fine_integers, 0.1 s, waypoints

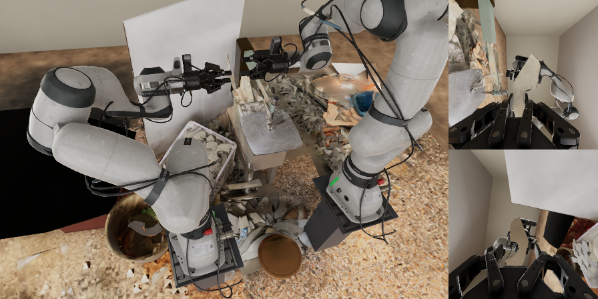R 490 -21 291, 14 99 0, 20 -3 -98, 78. L 464 44 279, -13 -99 1, 0 1 100, 32. Camera -361 316 990, 56 -18 -81, -29 -96 1
48975,-2057,29101,-15758,-518,-2644,7833,46381,4368,27906,15618,-973,-1034,3181

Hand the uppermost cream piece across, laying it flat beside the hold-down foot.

48974,-2047,29109,-15744,-526,-2700,7789,46516,4354,28110,15646,-999,-1043,5
